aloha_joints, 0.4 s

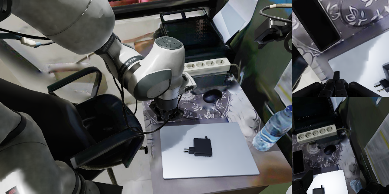R joints 8 -64 5 -162 -1 127 13, 351 -236 407, 50 1 -87, -1 -100 -2, 89. L joints -44 -1 4 -155 4 152 -28, 311 48 93, 1 4 -100, -29 -96 -4, 0. Camera -101 -4 712, 64 18 -75, 17 -98 -9
[-0.769, -0.019, 0.070, -2.699, 0.076, 2.658, -0.482, 0.00, 0.145, -1.109, 0.086, -2.819, -0.013, 2.224, 0.220, 1.00]

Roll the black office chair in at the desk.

[-0.687, -0.065, 0.153, -2.774, 0.172, 2.728, -0.229, 0.00, 0.145, -1.109, 0.086, -2.819, -0.013, 2.224, 0.220, 1.00]
